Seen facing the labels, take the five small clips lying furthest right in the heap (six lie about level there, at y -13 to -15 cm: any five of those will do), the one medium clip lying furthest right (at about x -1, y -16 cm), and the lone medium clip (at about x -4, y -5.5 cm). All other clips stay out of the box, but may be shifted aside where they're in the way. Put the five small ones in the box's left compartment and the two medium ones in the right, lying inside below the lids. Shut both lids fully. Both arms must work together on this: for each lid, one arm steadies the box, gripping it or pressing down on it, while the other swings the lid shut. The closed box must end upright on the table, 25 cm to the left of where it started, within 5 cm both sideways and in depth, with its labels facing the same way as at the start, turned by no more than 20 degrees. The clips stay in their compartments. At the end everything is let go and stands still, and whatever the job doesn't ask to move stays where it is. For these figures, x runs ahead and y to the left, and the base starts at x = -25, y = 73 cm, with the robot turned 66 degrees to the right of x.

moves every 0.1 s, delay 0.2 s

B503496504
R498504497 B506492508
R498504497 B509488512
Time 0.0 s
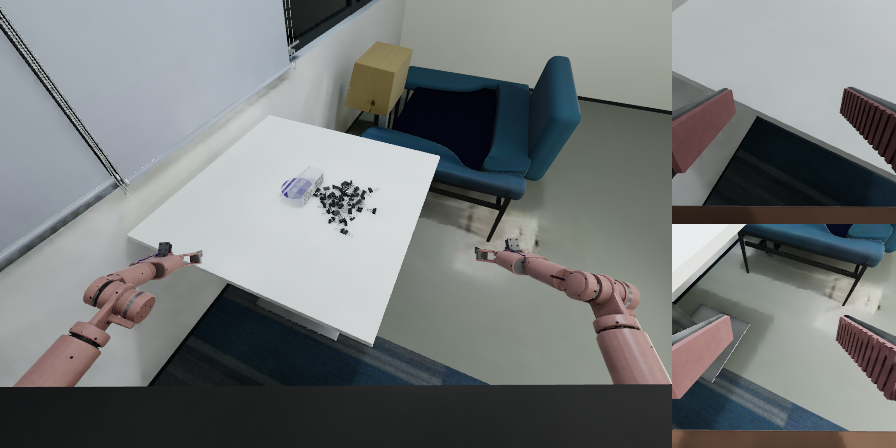C549 R613683383500567574600499500081e616627256 L384684379498567574600498504081e383627252 E500548

R498502498 B511485513
R498502498 B511484514
R499502498 B511484514
R499502498 B511484515
R499501499 B512484515
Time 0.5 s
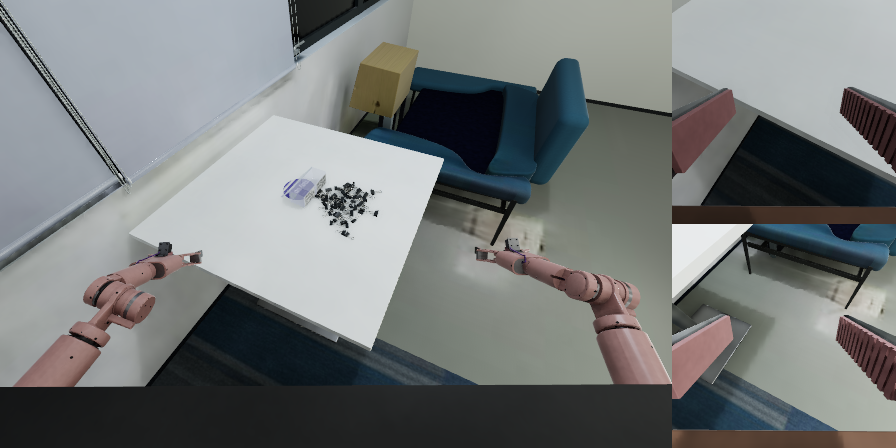C549 R617679384500567574600499500081e620624256 L388680380498567574600498504081e387623252 E500548

B512484515
B512484515
B512484515
B511485515
B511485515
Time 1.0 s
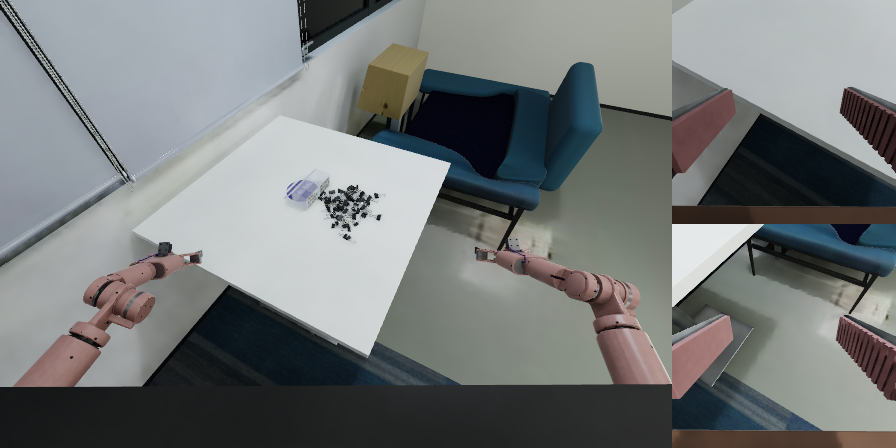C549 R615683381501567574600499500081e617627254 L386683379499567574600498503081e384626252 E500548

B511485515
B512484515
B512484515
B512484515
B512484515
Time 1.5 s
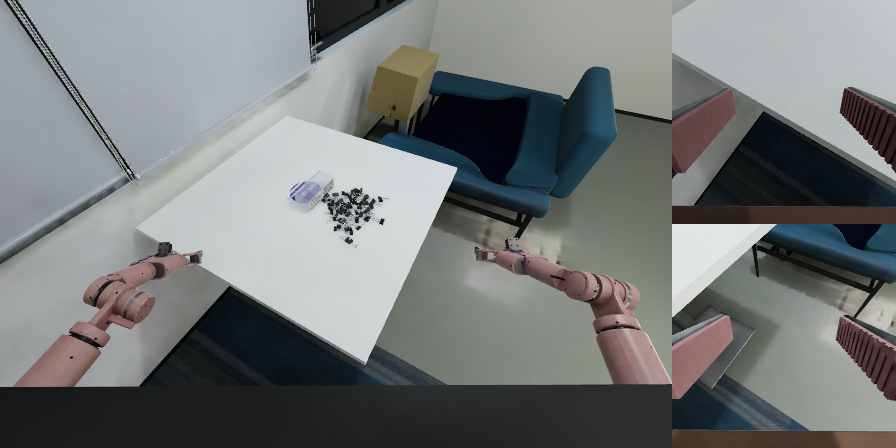C549 R615680384500567574600499501081e618624257 L386680379498567574600498505081e385623251 E500548

B511484514
B511484515
B511484515
B511484515
B512484515
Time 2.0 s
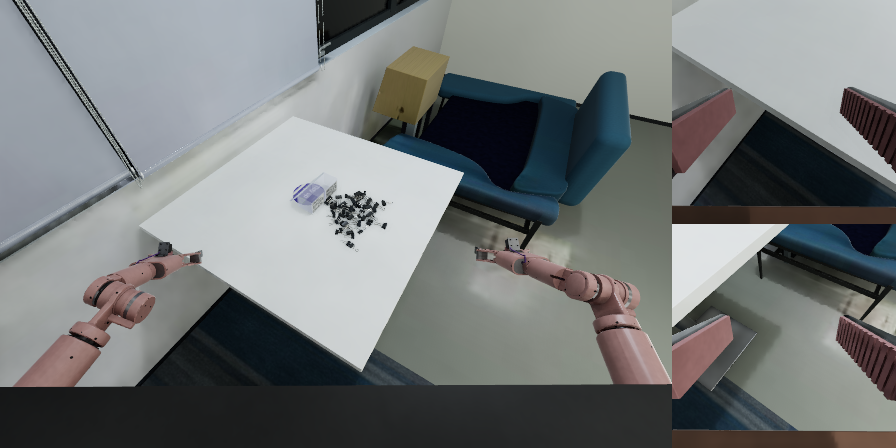C549 R615685381501567574600499500081e617629253 L386685378499567574600498503081e383628251 E500548

B512484515
B512484515
B511484515
B511484515
B511484515
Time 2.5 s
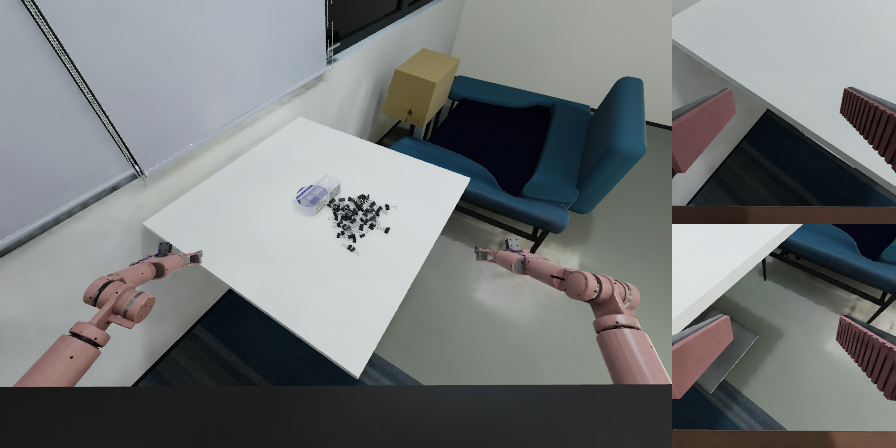C549 R614682383500567574600499500081e616626256 L385682380498567574600498504081e383625253 E500548

B511484515
B512484515
B512484514
B512484514
B511484515
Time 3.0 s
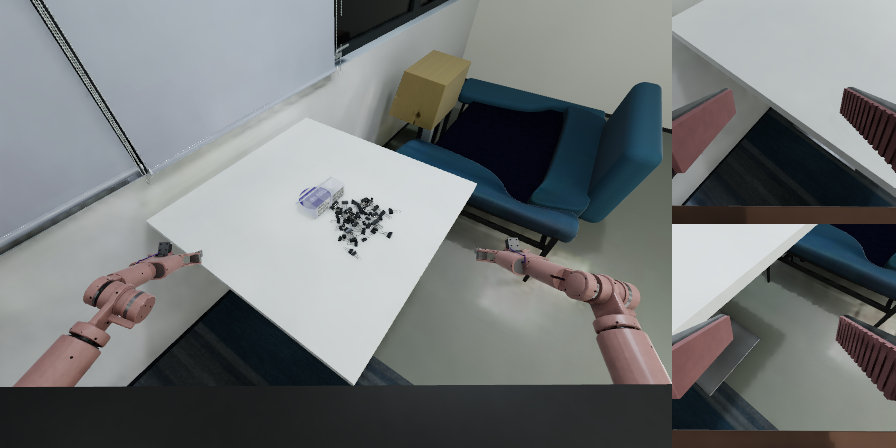C549 R616675386500567574600499500081e618620259 L387676383498567574600498504081e385619255 E500548

B511484515
B511485515
B511485515
B511485515
B511484515
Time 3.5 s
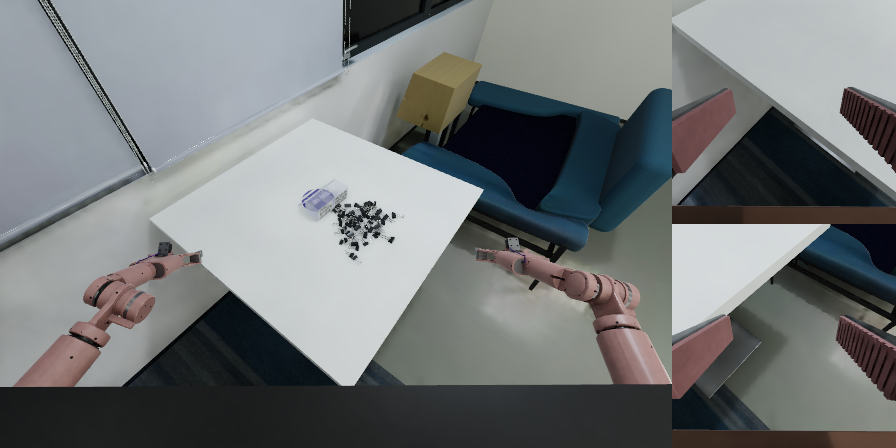C548 R614680384500567574600499500081e617625256 L385681380498567574600498504081e384624252 E500548

B511484515
B512484515
B512484515
B512484515
B511484515
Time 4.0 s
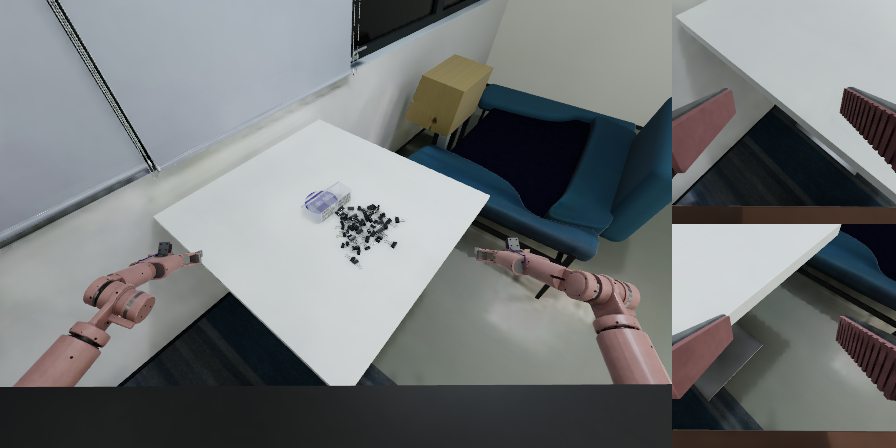C549 R616679384500567574600499500081e619623257 L387680380498567574600498504081e386623252 E500548

B511484515
B511484515
B511484514
B511484514
B511484515
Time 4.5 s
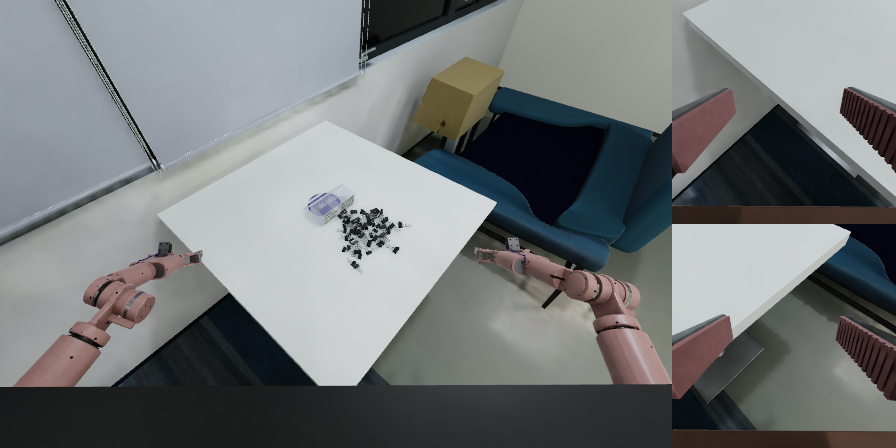C549 R615682382501567574600499499081e615626254 L386682382499567574600498502081e382625254 E500548

B511484515
B511484515
B511484515
B511484515
B511484515
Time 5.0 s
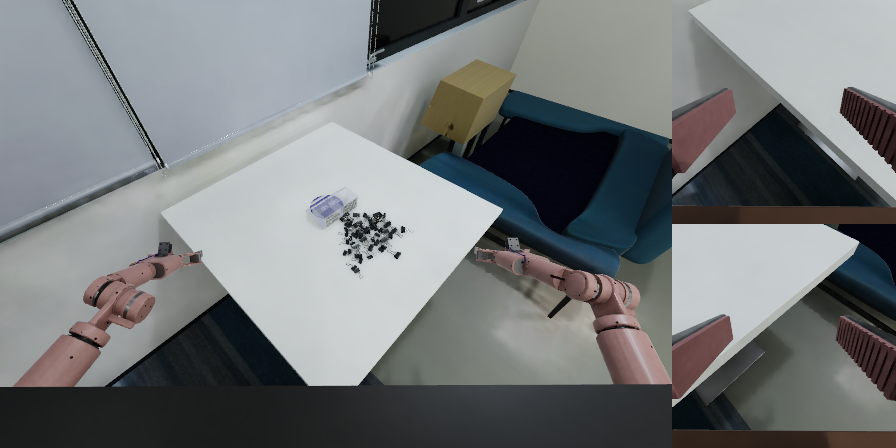C549 R617682383500567574600499500081e619626256 L388683379498567574600498504081e386626252 E500548

B511484515
B511484515
B511484515
B511484515
B511484515
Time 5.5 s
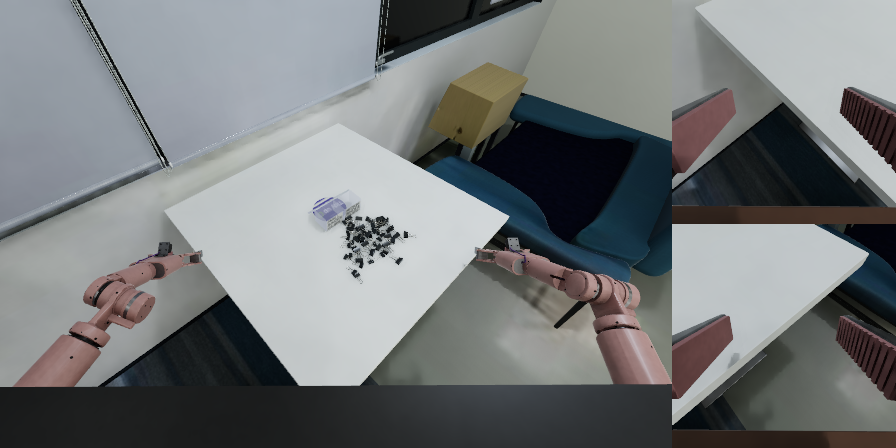C549 R613684385500567574600499500081e616628257 L384685380498567574600498504081e383628253 E500548

B511484514
B511484515
B511484515
B511484515
B511484515
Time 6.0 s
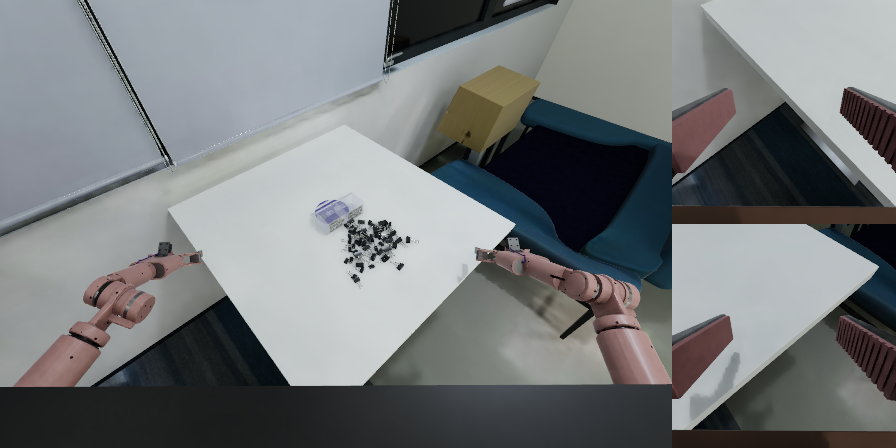C549 R614679378501567574600499500081e616623251 L385680375498567574600498504081e383623248 E500548

B511485515
B511485515
B511484514
B511484515
B511484515
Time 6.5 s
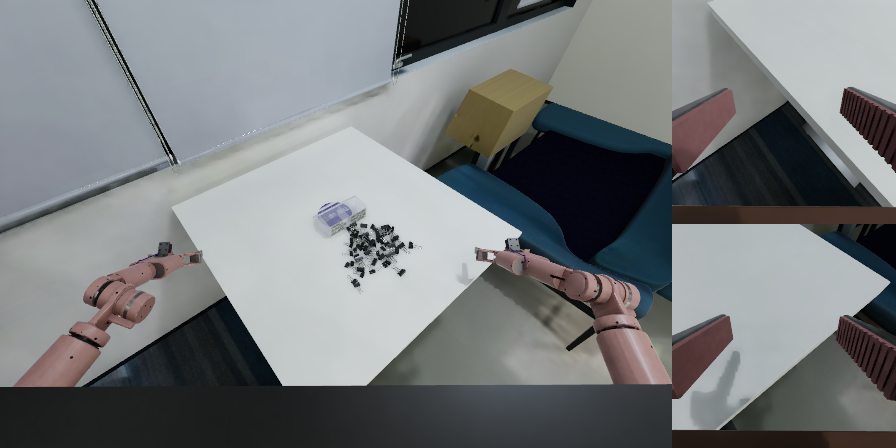C549 R614681383501567574600499499081e615625255 L385682380499567574600498503081e382625253 E500548

B511484515
B511484515
B511484515
B511484515
B511484515
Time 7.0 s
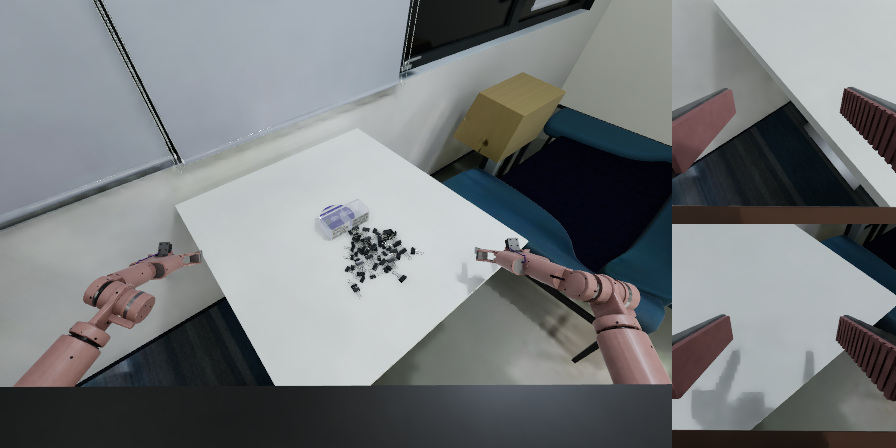C549 R620685382501567574600499500081e622629254 L391686379499567574600498503081e389629252 E500548

B511484515
B511484515
B511484515
B511484515
B511484515
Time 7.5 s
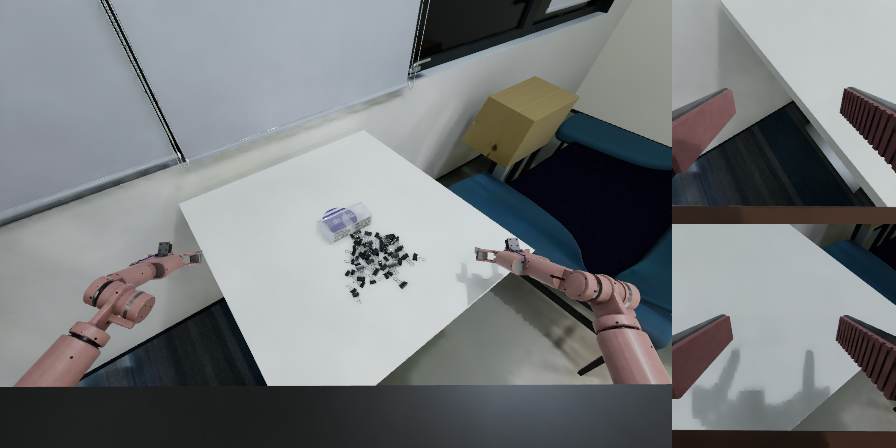C549 R615682385500567574600499501081e618626257 L386683380498567574600498504081e385626253 E500548

B511484514
B511484515
B511484515
B511484515
B511484515
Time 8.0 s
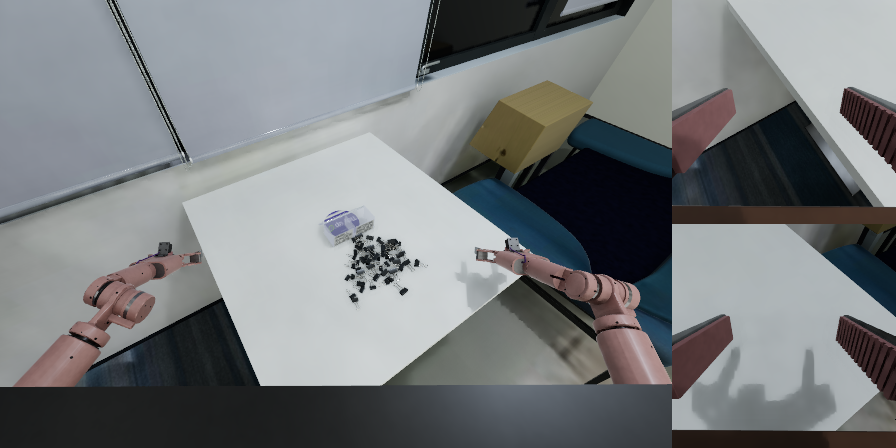C549 R616685384499567574600499501081e620629256 L387685378497567574600498505081e387628250 E500548

B511484515
B511484515
B510485515
B510485515
B510485515
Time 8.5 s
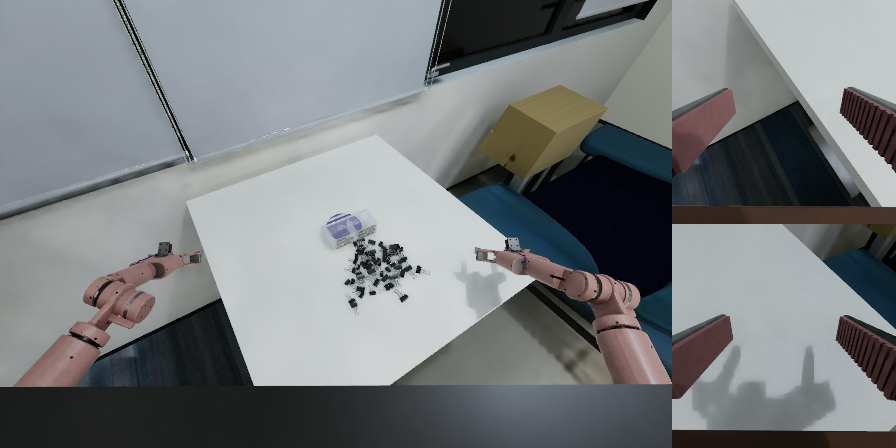C549 R616680385500567574600499500081e619624258 L387681381498567574600498504081e386624254 E500548

B511484514
B511484514
B511484515
B511484515
B511484515
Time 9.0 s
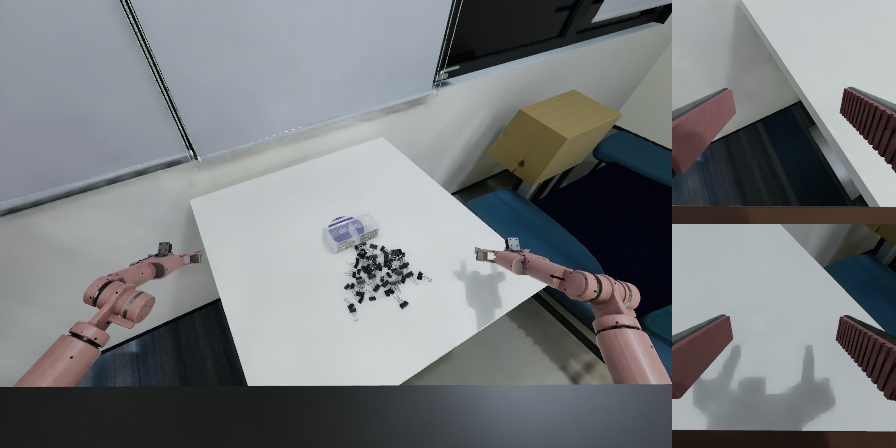C548 R616679385501567574600499499081e617623257 L387679383499567574600498503081e384622256 E500548

B511484515
B511484515
B510484515
B510484515
B510484515
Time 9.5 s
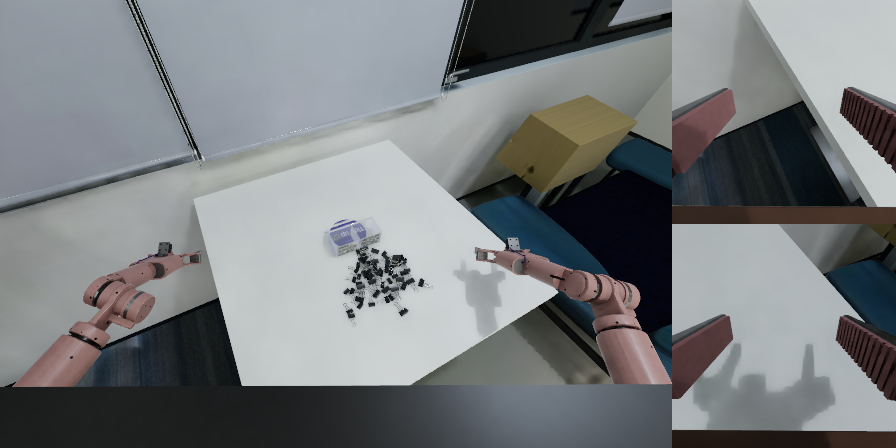C549 R617681385500567574600499501081e620625257 L388682380498567574600498504081e387625252 E500548

B511484515
B511484515
B511484514
B511484515
B510484515
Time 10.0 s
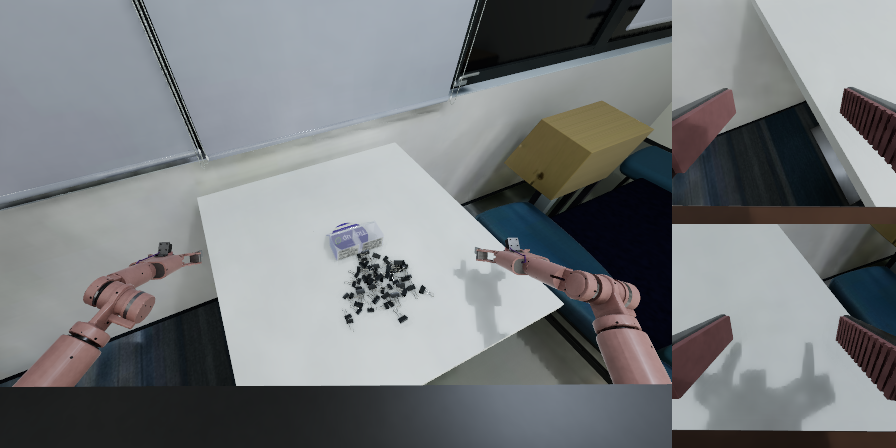C550 R613682380501567574600499499081e614626252 L384683378499567574600498503081e381626251 E500548

B510484515
B510484515
B511484515
B511485515
B511485515
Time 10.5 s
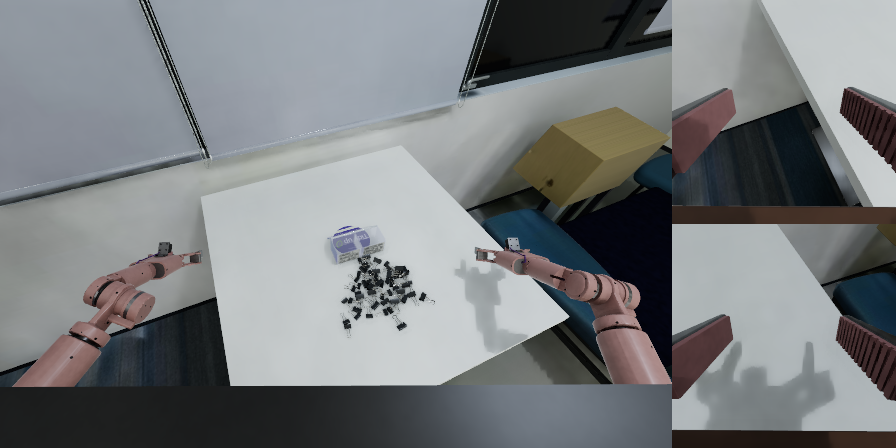C549 R616680385500567574600499501081e620624257 L387680379497567574600498505081e387623251 E500548

B511485515
B510484514
B507488510
B504492506
hold
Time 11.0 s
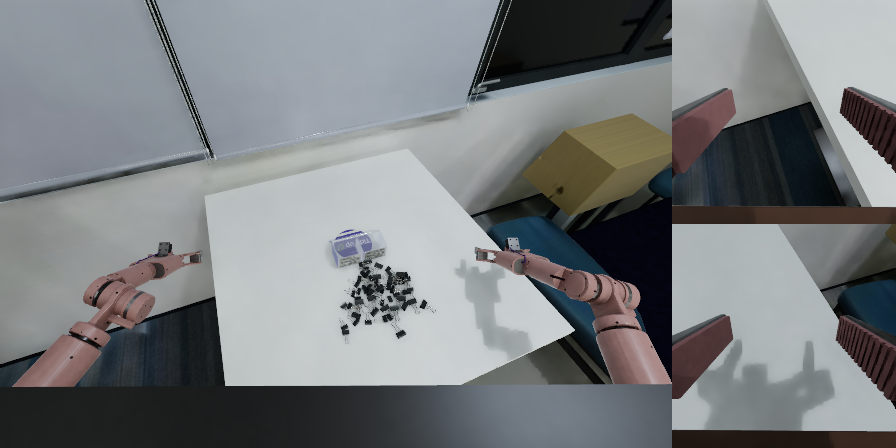C548 R616679385501567574600499500081e618624256 L387680382498567574600498503081e385623254 E500548

hold
hold
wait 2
R493497493498499500500 L506497500499499498500
R485494486495498499500 L512493500498498495500
R475489477492496498493 L523488500496497491488
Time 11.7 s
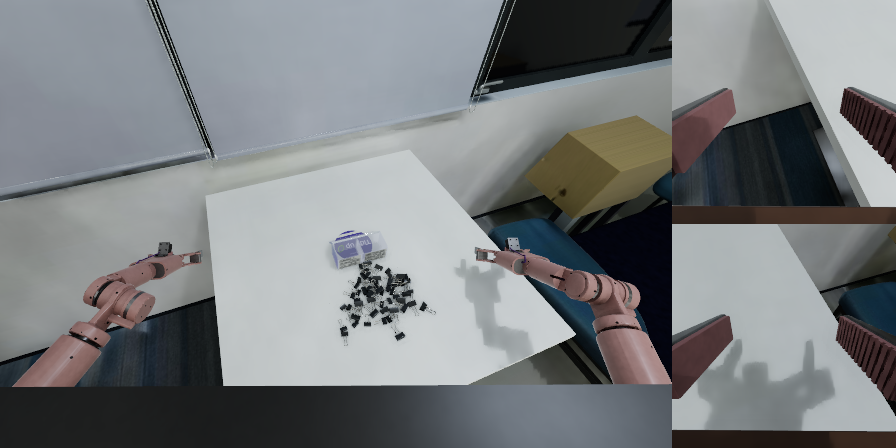C548 R615679382500568573600499500081e616624256 L387680381499568573600498503081e385623255 E500548

R467486471490494498493 L530485500494495488488
R464484468489494498489 L535480502494494487481
R462483467488494497493 L538479502494494486489
R461482468489494497490 L539479502494494485484
R461481468489494498493 L539479501494494485489
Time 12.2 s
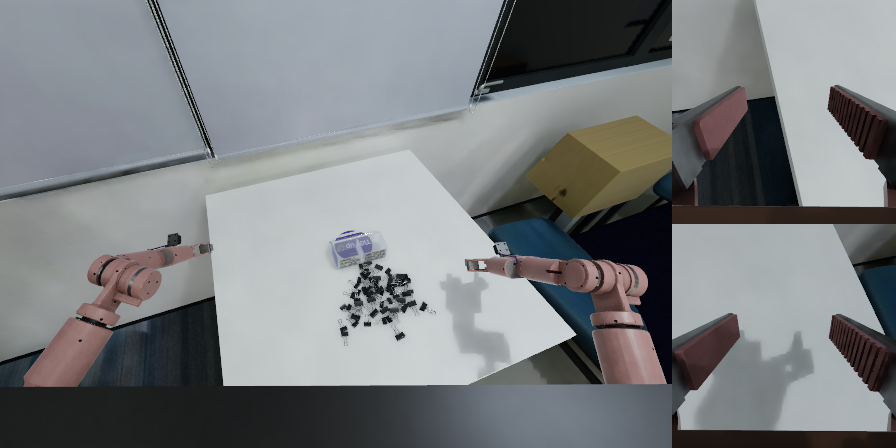C548 R598673365498582557599496510070e609624257 L403673381507575566596478514060e392623262 E500548

R461482467488494498491 L539478501494494485483
R461481469489494498494 L539478501493494485489
R461482468489494498491 L539478502493495485484
R461482468489494498493 L539478502494494485489
R460482468489494498490 L538479501494494485484
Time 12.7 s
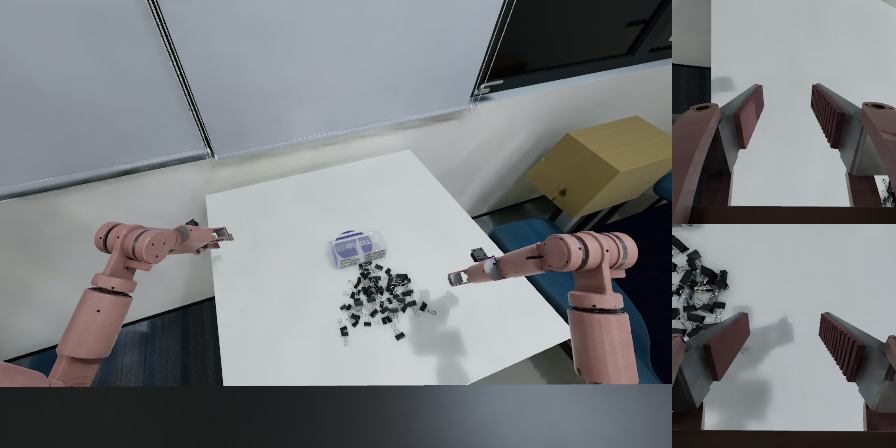C548 R578665346497593536597495522057e598622265 L424662381522579557584455529037e404620272 E500548

R460482468489494498494 L539479500493494485489
R460482467488494498491 L538479501493494485484
R460482467488493498494 L539479501494494485489e511492513
R462482469489493498491 L534481501494495487489e506494511
R464483470490494498494 L531484500494496489495
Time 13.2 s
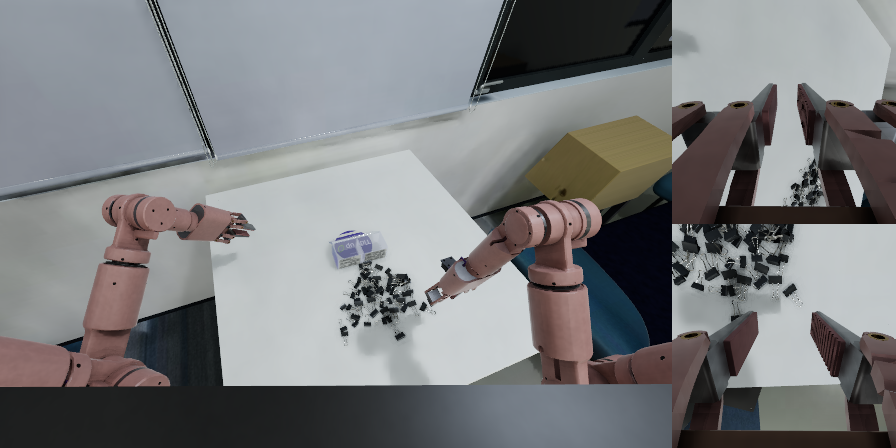C548 R557656328498599514594497534042e583617275 L444651381538577551563438546012e415616280 E500548

R472488477492496499494 L523487500496496491492
R480491484494497499500 L516491500498498494500
R491496492497499500500 L507496500499499497500e493501503
R497499499 L502498500e491502502
hold
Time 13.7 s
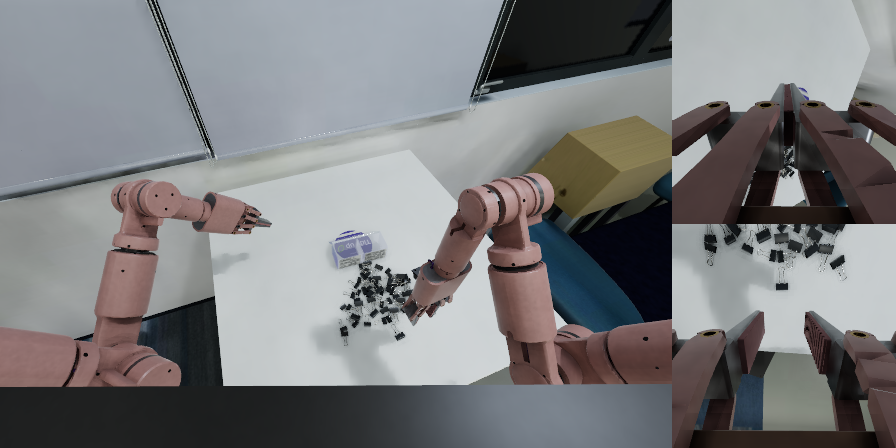C548 R544650317499600501591500541035e572611279 L455645381547574548552433553000e418614283 E500548

hold
hold
R500507500e500507500 L500508500e500507500
R500514500e500514500 L500514500e500514500
R500517500e500518500 L500518500e500518501
R500517500e500518500 L500518500e500518501
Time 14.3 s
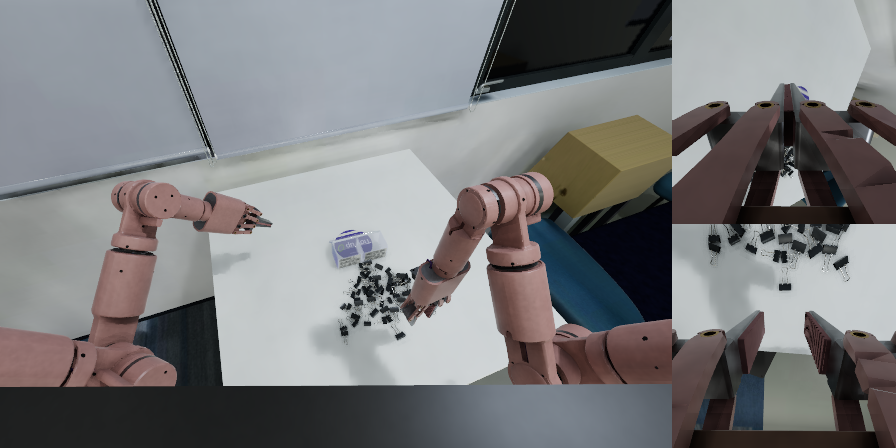C548 R544652317499600501591500541035e572612279 L455647381546574548552433553000e417616284 E500548

R500518500e500518500 L500518500e500517500
R500518500e500518500 L500518500e500517500
R500518500e500518500 L500518500e500517501
R500518500e500518500 L500518500e500518501
R500518500e500518500 L500518500e500518501
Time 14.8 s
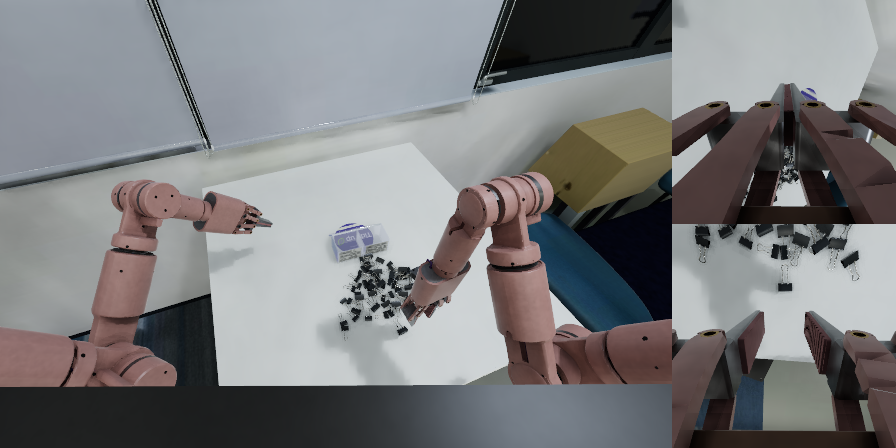C549 R543657313499600500591500542035e571618276 L453653376546574549551433554000e416621279 E500548

R500518500e500517500 L500518500e500517501
R500518500e500517500 L500518500e500517500
R500517500e500517500 L500517500e500517501
R500517500e500518500 L500518500e500518501
R500518500e500518500 L500518500e500518501
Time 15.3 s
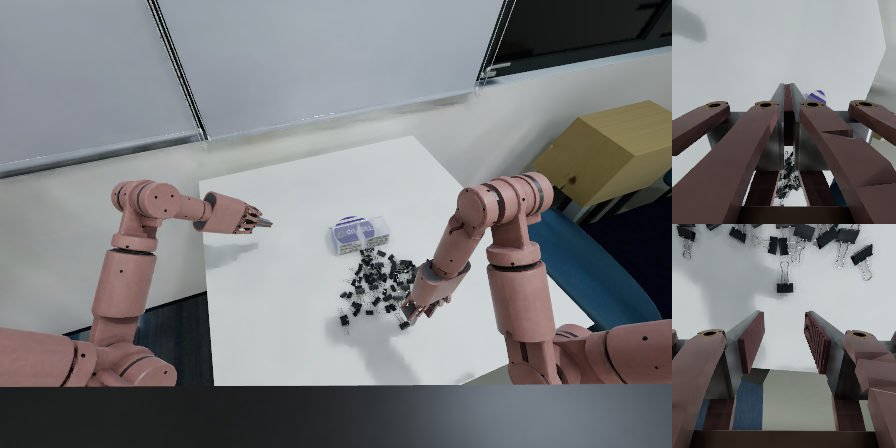C549 R544653314499600500592500540035e571614276 L455649379547574548552433553000e416617282 E500548

R500518500e500518500 L500518500e500518501
R500512500e500512500 L500512500e500511500
R499506500e500505500 L500506500e500505500
R500503500e500503500 L500502500e500503501
R500503500e499503500 L500502500e500503501
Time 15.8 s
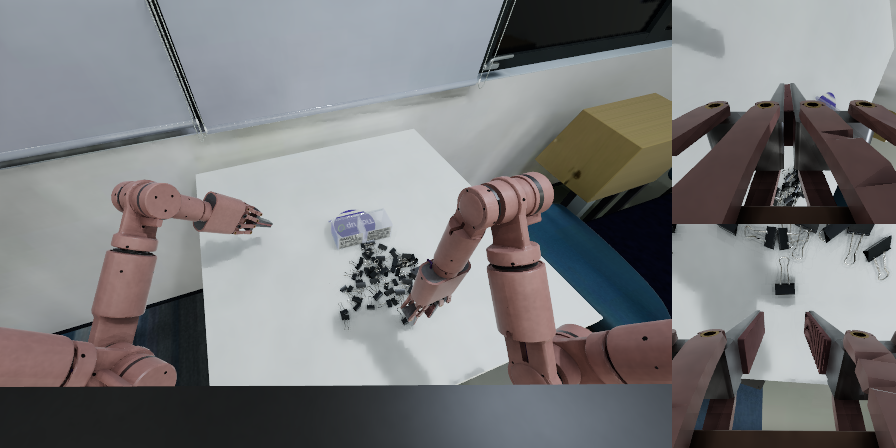C550 R543654313499600500591501541035e570614275 L454649377547574548552433553000e415618280 E500548

R500503500e499504501 L500503500e501504501
R500503500e499505501 L500503500e501505502
R500502500e498505502 L499503500e501506502
R500503500e499504501 L500504500e500504501
R500503500e500503500 L500503500e500503501
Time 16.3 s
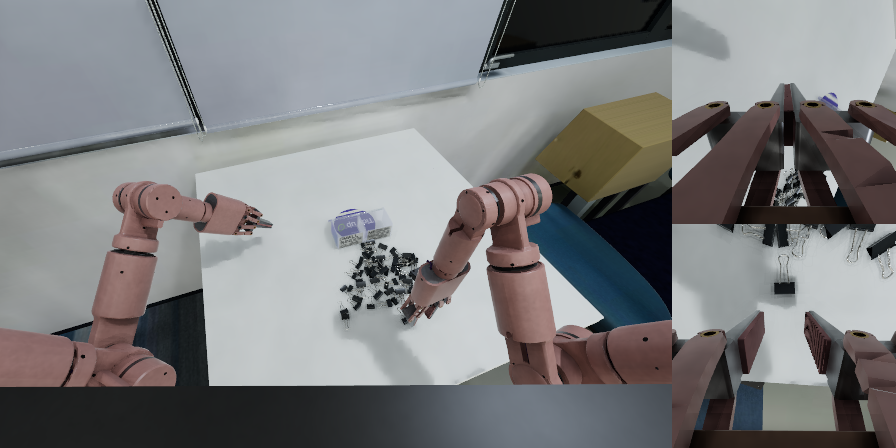C549 R543652317500600500591500541035e571612278 L453647380546574548552433553000e415615283 E500548

R500503500e499504500 L500502500e501503501
R500503500e499504501 L500503500e501504502
R500503500e498505502 L500503500e501505502
R500502500e498505502 L500503500e501506502
R500502500e497506502 L500503500e501507503
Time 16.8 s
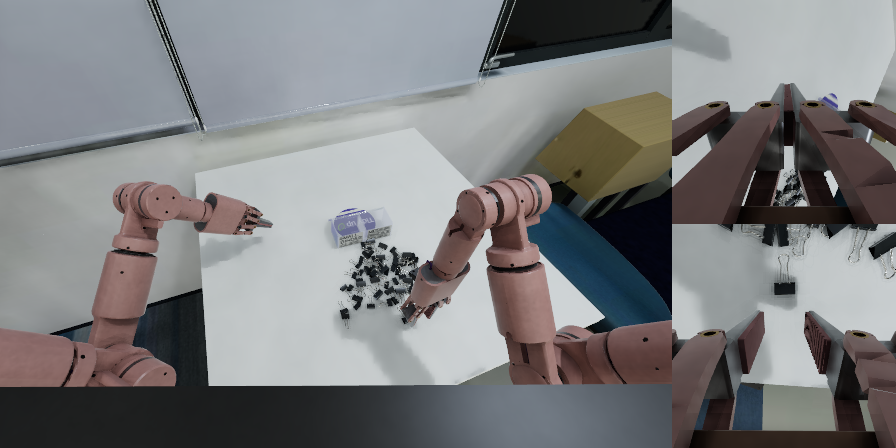C549 R543652316499600500591501541035e571612278 L453647380546574549551433553000e415615283 E500548

R499504501e499505501 L500503500e500505501
R500503500e500503500 L500502500e500503501
R500503499e499504501 L500503500e501504501
R500503500e499504501 L500503500e501505501
R500503500e498505502 L500503500e501505502
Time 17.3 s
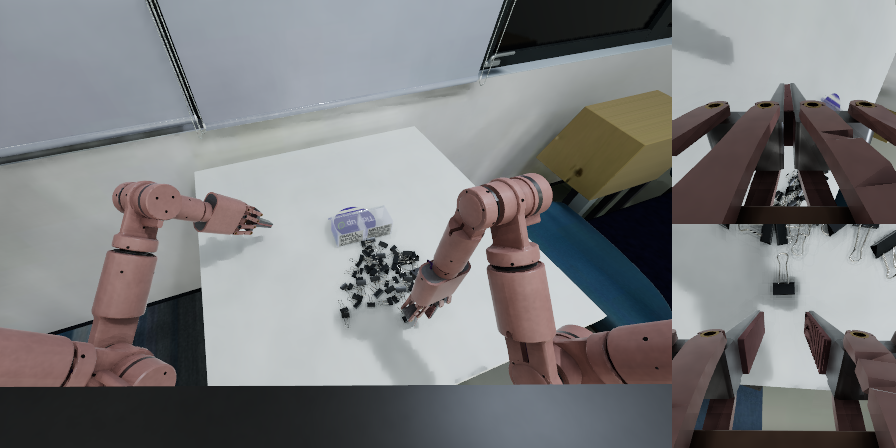C549 R542652316499600500591501541035e570612278 L452647380546574549552433553000e414616282 E500548

R500503500e499504501 L500503500e500504501
Re499502500 Le500502501
Re499502501 Le501502501
Re499502501 Le501502501
Re499502501 Le501502501
Re499502501 Le501502501
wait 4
R496507506500499499500
R493514513500497499500
R493517514
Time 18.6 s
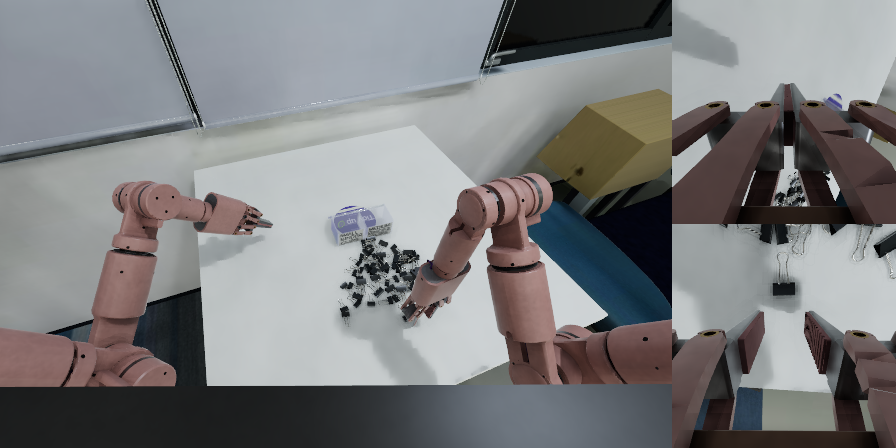C549 R542653317500600500591500542035e570612279 L452647380546574548552433554000e414615282 E500548

R494518512500498500500
R497517507
R499515502
R500509500
R500503499
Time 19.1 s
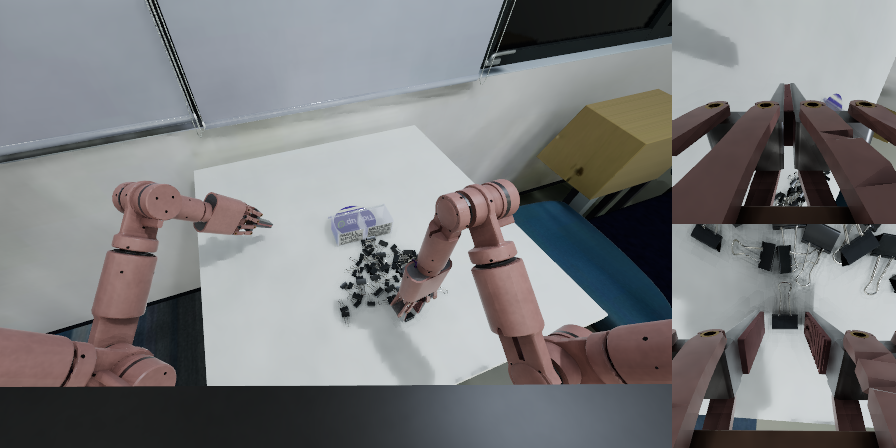C549 R539662323500600501590500545035e570612279 L452647380546574548552433554000e414615282 E500548

hold
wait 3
R500502500
R500502500
R500502500
R500503500
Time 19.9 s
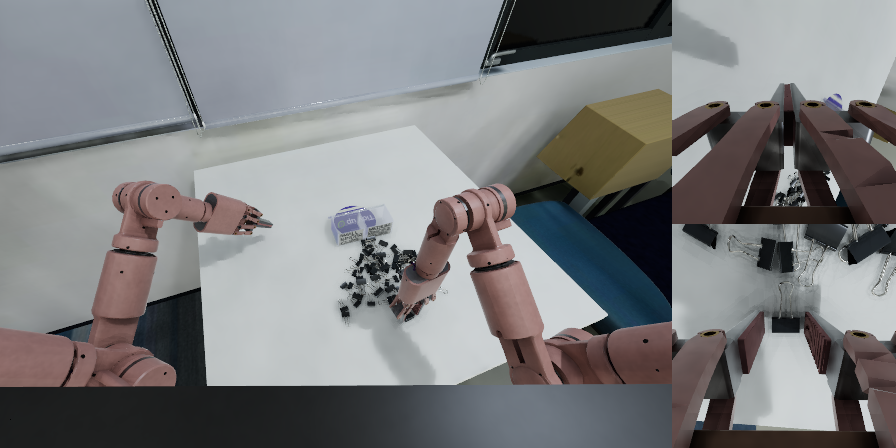C549 R539663323500600500589500545035e570612278 L452647380546574548552433554000e414615282 E500548

R500503500
R500502500
R500502500
R500502501
R500503500
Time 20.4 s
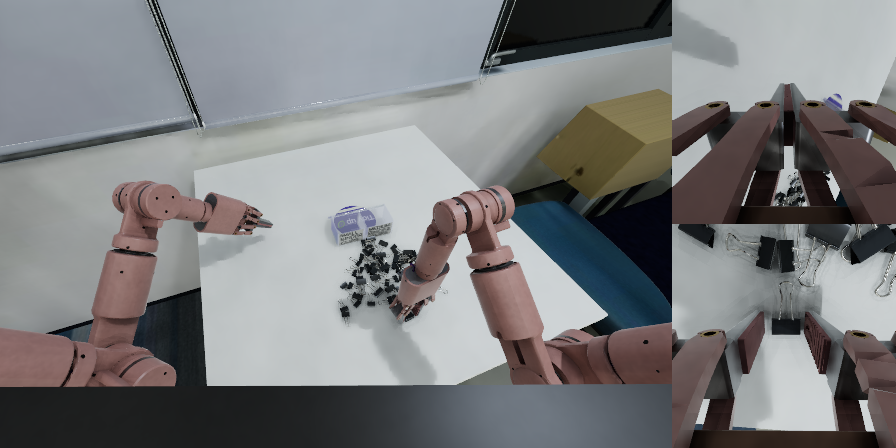C549 R539664323500600500589500545035e570613277 L452647380546574548552433554000e414615282 E500548

R501503500
R500500500
R500500500
R501500500
R501499500
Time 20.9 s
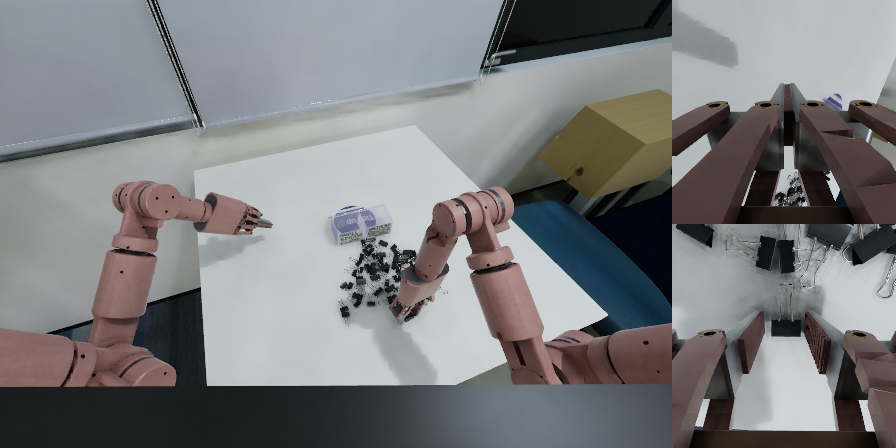C549 R539664323500600500589500545035e570613277 L452647380546574548552433554000e414615282 E500548

hold
R500498500
R500497500
R500499500500500500483
R500500500500500500483
R500500500500500500489
R500500500500500500495
R500500500500500500495
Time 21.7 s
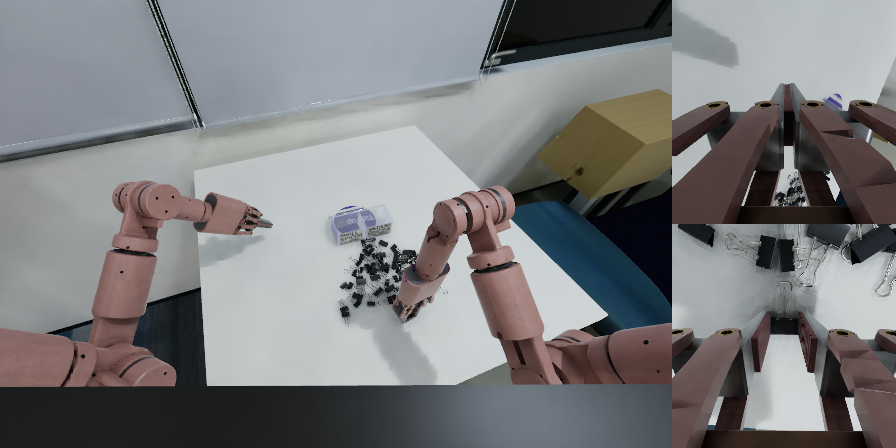C549 R539664323500600500589500545024e570612278 L452647380546574548552433554000e414615282 E500548

R500501500500500500495
R500501500500500500505
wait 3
R500491501
R499482501
R498477510502500501500
R497475519502501501500
R494480533504502501500
R492487545506503502500
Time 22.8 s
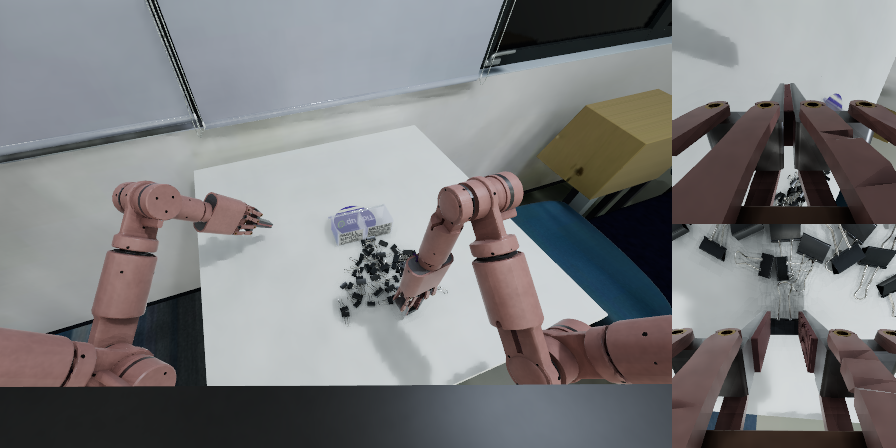C549 R539655327500600502590500544024e568609283 L452647380546574548552433554000e414615282 E500548

R492490548506504503500
R492490548505503503500
R492490548505503502500
R492490549506504502500
R492490548506504502500
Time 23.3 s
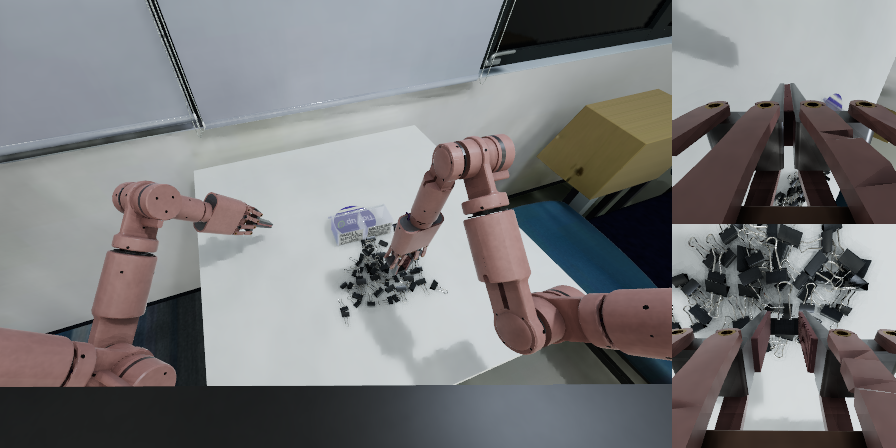C549 R534648351495599512592500539024e565600294 L452647380546574548552433554000e414615282 E500548

R492490548506503502500
R492490546505503502500
R493491543505503502500
R495492532504502502500
R497495522502502501500
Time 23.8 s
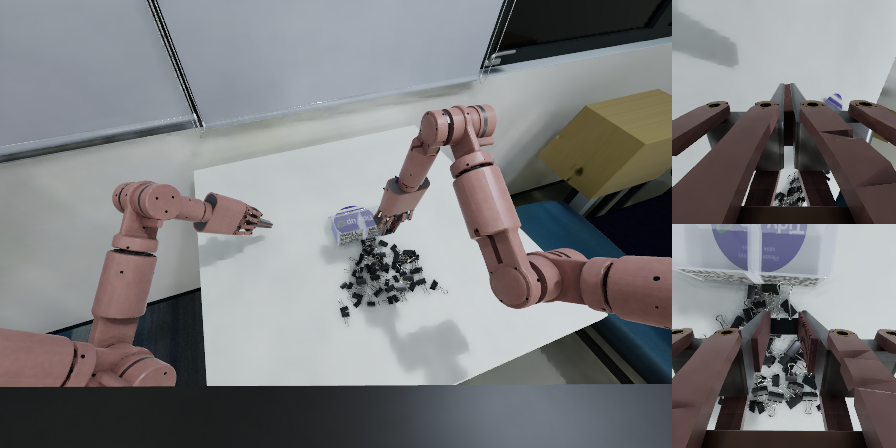C549 R529643376492597523594500533024e563589304 L452647380546574548552433554000e414615282 E500548

R498498511
R499499503
hold
hold
hold
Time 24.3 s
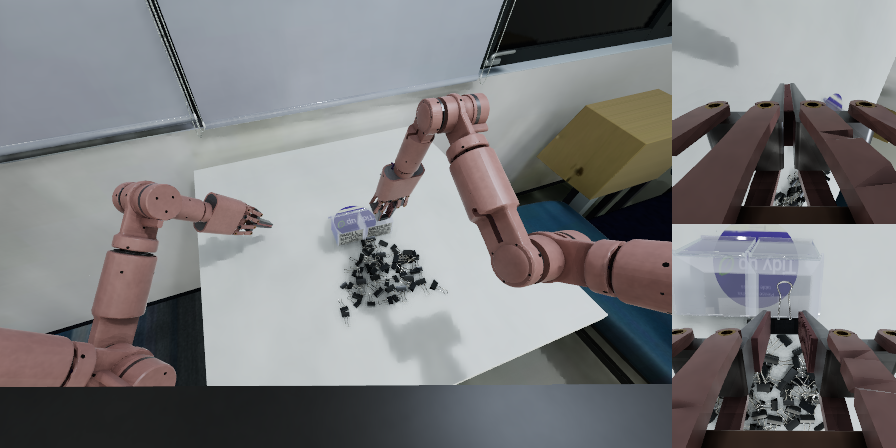C549 R528642382492597525595500531024e563583308 L452647380546574548552433554000e414615282 E500548

R500504508
R500507517500502500500
R500513515
R499519511
R499524505
R500524502
